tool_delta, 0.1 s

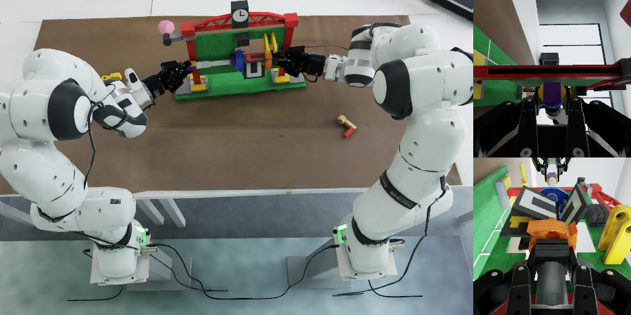R 133 924 807, -98 0 21, 1 -100 0, 37. L -173 922 768, 80 1 59, 1 -100 -1, 34. Camera 1089, -1 91 42, 100 1 0

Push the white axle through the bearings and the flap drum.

R499500500500500500463 L495499518500500500466
